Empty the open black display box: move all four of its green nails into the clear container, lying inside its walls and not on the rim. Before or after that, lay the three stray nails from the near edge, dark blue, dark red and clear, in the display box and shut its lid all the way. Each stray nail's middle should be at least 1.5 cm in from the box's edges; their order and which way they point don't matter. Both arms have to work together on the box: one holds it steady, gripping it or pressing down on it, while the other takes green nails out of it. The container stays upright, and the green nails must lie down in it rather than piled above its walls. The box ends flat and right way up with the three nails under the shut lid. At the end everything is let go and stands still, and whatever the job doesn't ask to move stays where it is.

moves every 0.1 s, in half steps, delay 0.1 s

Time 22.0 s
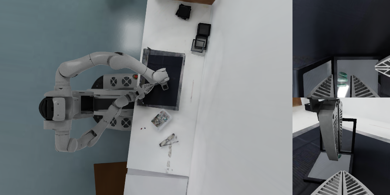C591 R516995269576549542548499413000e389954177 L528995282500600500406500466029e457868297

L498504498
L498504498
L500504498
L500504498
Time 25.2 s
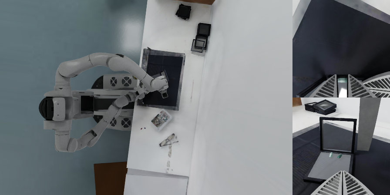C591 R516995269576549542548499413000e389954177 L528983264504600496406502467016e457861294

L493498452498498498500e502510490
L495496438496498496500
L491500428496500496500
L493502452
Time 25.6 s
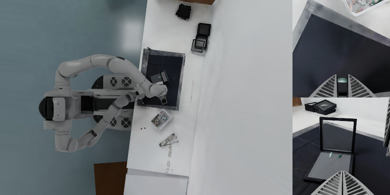C591 R516995269576549542548499413000e389954177 L528982252507600494406505467016e457862292

L493500450498500500500
L495498438496498498500
L493496422494498496500
L493500452
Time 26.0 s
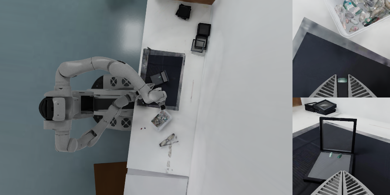C591 R516995269576549542548499413000e389954177 L528981241510599491406506467016e457863287

L491500452498500500500
L495496438496498498500
L493496422496500496500
L493500452
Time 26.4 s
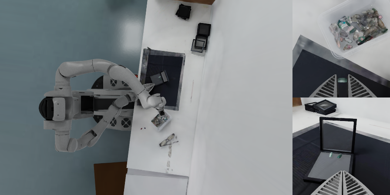C591 R516995269576549542548499413000e389954177 L528981229512599488406508467016e457864282

L491500450498500498500
L495498438496498498500
L491498424494500498500
L491500450
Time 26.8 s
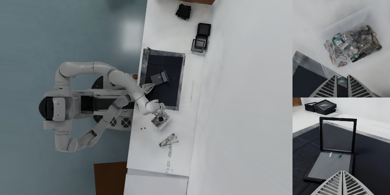C591 R516995269576549542548499413000e389954177 L527980218515598486406510467016e456866275

L491508450496500498500
L495512438
L489516430496498498500e483508438
L493508448
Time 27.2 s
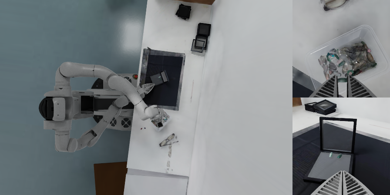C591 R516995269576549542548499413000e389954177 L527982207517597484406511466016e455868268

L497518472
L500528484
L496534488
L496528490
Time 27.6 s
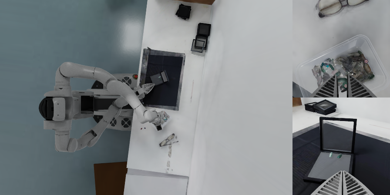C591 R516995269576549542548499413000e389954177 L526986202518597483407512466016e453870262

L496522492
L496518492e500512498
L498516494
L492518496498500502500
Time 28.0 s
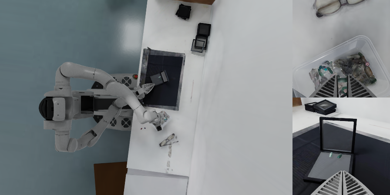C591 R516995269576549542548499413000e389954177 L527990200519597483407512466016e452873260

L496514496e498502498
L498512496e496500492
L502506494
L502502492
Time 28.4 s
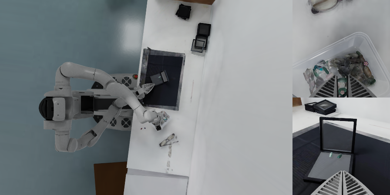C591 R516995269576549542548499413000e389954177 L526993200518597483406512467016e452874259

L500500494
hold
hold
hold
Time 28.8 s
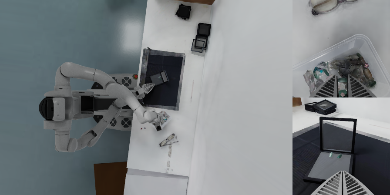C591 R516995269576549542548499413000e389954177 L526993200518597482407512466016e451874258

hold
hold
hold
hold
L500500500500500500513
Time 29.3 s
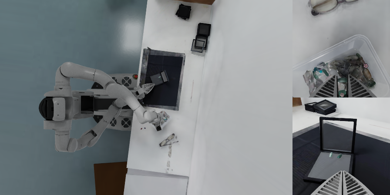C591 R516995269576549542548499413000e389954177 L526993199518597482407511466016e451874257

L500500500500500500513
L500498500500500500508
L500496500
L500466504
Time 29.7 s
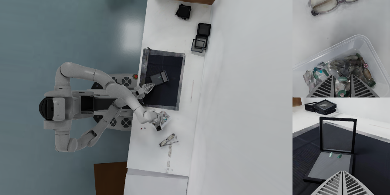C591 R516995269576549542548499413000e389954177 L526993199518597482406511466028e451874258

L500436508
L505438538502498500500
L505454564504496502500
L505464574506496504500
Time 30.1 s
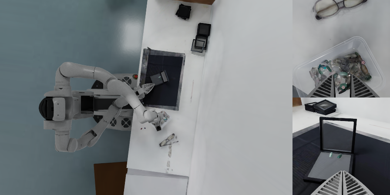C591 R516995269576549542548499413000e389954177 L525984203518597482406511467028e454869264

L505478576504496504500
L503492578504496504500
L504502584506494506500
L501500556504496504500
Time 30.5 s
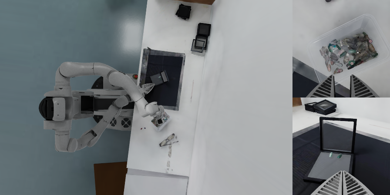C591 R516995269576549542548499413000e389954177 L526981217515598486406510466028e456865275

L503498554502498504500
L501500568504498504500
L508500580504496504500
L505498550
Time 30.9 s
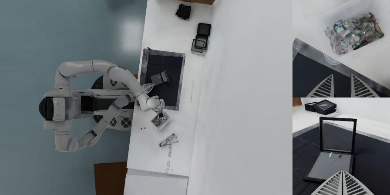C591 R516995269576549542548499413000e389954177 L526982229512599489407507465028e457864281

L507498552502498502500
L503500562504498502500
L505500578504496504500e499482532
L503498550e498482518
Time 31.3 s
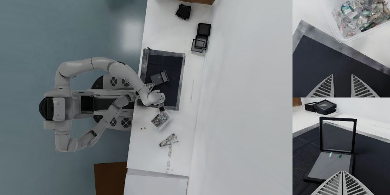C591 R516995269576549542548499413000e389954177 L526983241510599492407506463028e457863287

L507492546502498502500
L505496560
L505500576504498504500
L505498550
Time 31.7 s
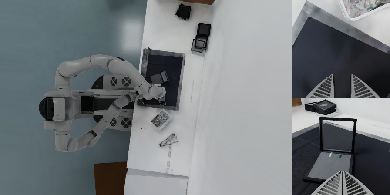C591 R516995269576549542548499413000e389954177 L526984253507600494407504463028e457861292

L507496548502498502500
L505498562502498502500
L505500578504496504500
L505498550
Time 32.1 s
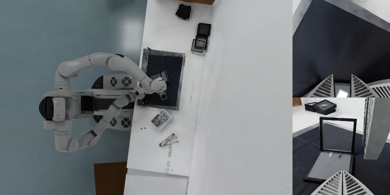C591 R516995269576549542548499413000e389954177 L526984264505600496408503462028e456860295

L505498548502498502500
L503502562502498504500
L505502570
L507500550502498502500
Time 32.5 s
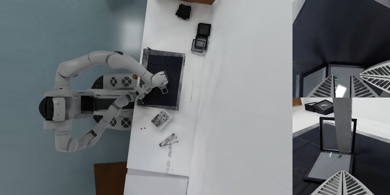C591 R516995269576549542548499413000e389954177 L526985276502600498408501461028e456860298

L505514530
L504526516e502524506
L498532514e502526508
L494528514
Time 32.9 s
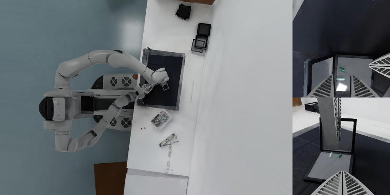C591 R516995269576549542548499413000e389954177 L527988281502600499408501461028e456862300

L500522512
L500516508
L500514508
L500512508502500500500
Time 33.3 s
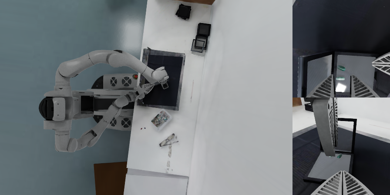C591 R516995269576549542548499413000e389954177 L527992283501600499408501460028e456865300

L502512508
L502512506
L500510504
L500506504
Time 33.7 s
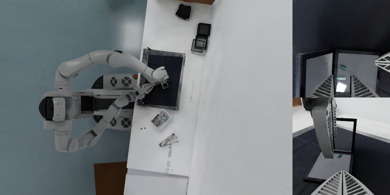C591 R516995269576549542548499413000e389954177 L527994284501600500408501460028e457866300

hold
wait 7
L500502500500498504500
L500506500
L500506494
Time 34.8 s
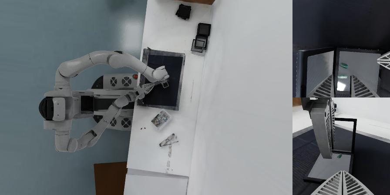C591 R516995269576549542548499413000e389954177 L527995285500600500409500460028e457867299

L498506496
L500504498
L500504498
L498504498
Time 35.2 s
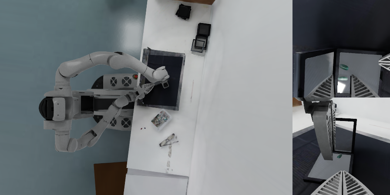C591 R516995269576549542548499413000e389954177 L527996285500600500409500459028e457868298

L498504496
L498502496
L498502498
L498502498
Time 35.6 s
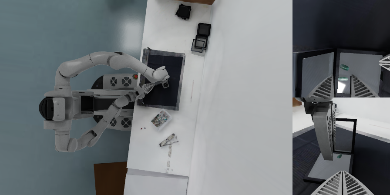C591 R516995269576549542548499413000e389954177 L527996285500600500409500459028e457869297

L498502496
L498502496
L498502498
L498502498
L498502496
L498502496498502502491
L498502496498502504491
L496502496498500504489
L496502498500500502495
L496502496
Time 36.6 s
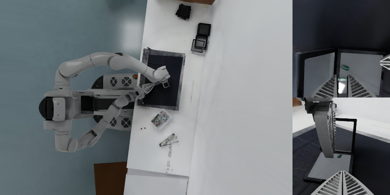C591 R516995269576549542548499413000e389954177 L528996285499600500408499460016e457869296

L494502496
L494502496
L494502496
L494502496
L494502496
L494502496
L494502496
L496472494
L496440490
L503426456496498498500
L507432424494498494500
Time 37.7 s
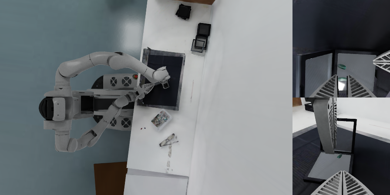C591 R516995269576549542548499413000e389954177 L527990283499600499408498461015e457866297

L504458414492498492500
L502480420494500494500
L501492428494500496500
L499496450e502508492
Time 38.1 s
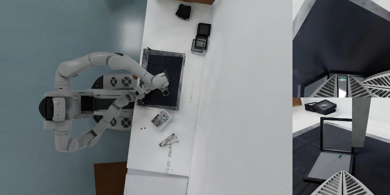C591 R516995269576549542548499413000e389954177 L529983267504600495408502460015e457861296

L497498450496498498500
L495502440496498496500
L495500426496500496500
L495500450
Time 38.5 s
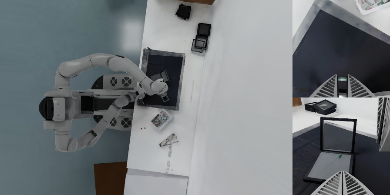C591 R516995269576549542548499413000e389954177 L530982255508599492408504460015e457862294

L497498448496500498500
L501496436494498496500
L497498424494500496500
L493502450
